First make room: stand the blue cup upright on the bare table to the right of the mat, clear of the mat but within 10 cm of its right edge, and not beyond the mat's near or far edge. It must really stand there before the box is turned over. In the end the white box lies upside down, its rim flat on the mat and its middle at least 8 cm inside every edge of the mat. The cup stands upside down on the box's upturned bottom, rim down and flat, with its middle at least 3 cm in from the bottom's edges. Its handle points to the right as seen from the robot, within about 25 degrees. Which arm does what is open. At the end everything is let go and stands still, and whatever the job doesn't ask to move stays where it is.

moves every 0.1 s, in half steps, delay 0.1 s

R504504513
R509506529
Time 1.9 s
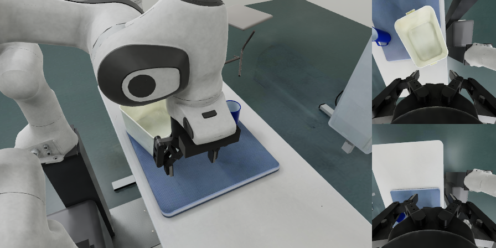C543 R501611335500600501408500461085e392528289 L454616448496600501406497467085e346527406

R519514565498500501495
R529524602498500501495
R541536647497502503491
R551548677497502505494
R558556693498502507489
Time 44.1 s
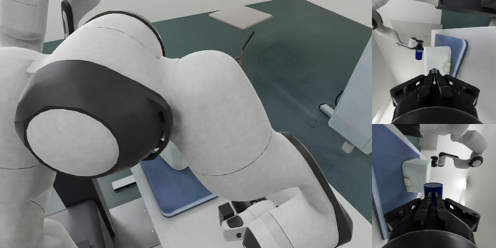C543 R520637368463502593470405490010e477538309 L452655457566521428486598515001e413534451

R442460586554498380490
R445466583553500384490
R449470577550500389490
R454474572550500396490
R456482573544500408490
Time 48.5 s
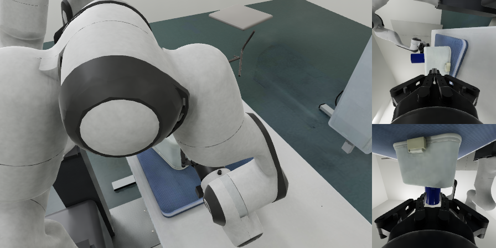C543 R503644389461494592408501461041e479540314 L452655457566521428486598515001e413534451

R520484452
R511488475
R503490491
R499490498
R498490501
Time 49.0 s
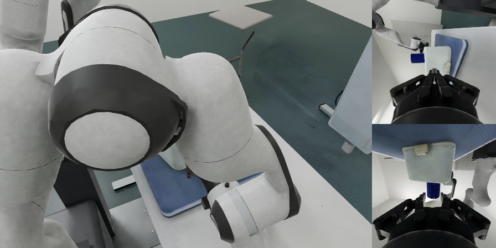C543 R506643383462494592407502462042e479540311 L452655457566521428486598515001e413534451

R500490500
R500492500
R500492500
R498494501
R497496499
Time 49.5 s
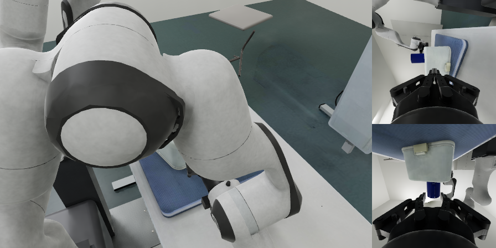C543 R506642383462495592408500462042e479539312 L452655457566521428486598515001e413534451

R496498499
R496502499
R495502497
R495502497
R497502499
hold
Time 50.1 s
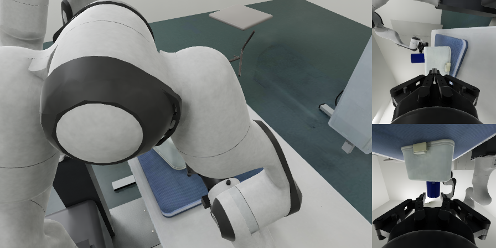C543 R506642383462495592408499462042e478539312 L452655457566521428486598515001e413534451

hold
hold
hold
hold
hold
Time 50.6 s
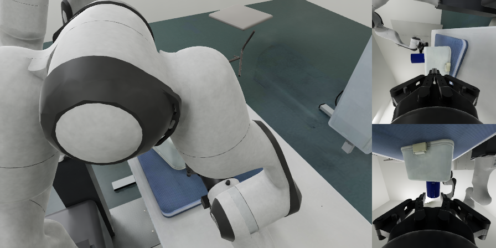C543 R506642383462495592408499462042e478538312 L452655457566521428486598515001e413534451

hold
hold
hold
hold
hold
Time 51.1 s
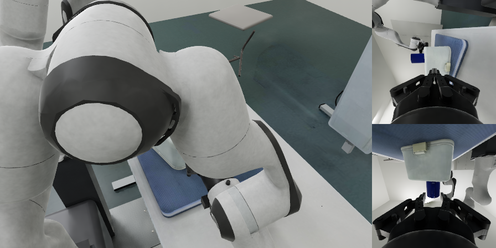C543 R506642383462495592408499462042e478538312 L452655457566521428486598515001e413534451

hold
hold
hold
